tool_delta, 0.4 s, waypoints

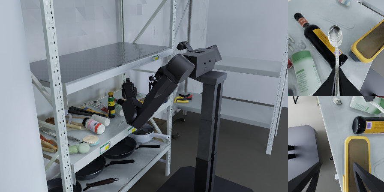R 66 653 1844, -42 86 -29, -69 -10 72, 59. L -94 667 1794, 5 71 71, 99 -13 6, 6. Camera 787, 0 34 94, 100 0 0

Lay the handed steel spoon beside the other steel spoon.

R512501502508510496501 L461529479479496527494
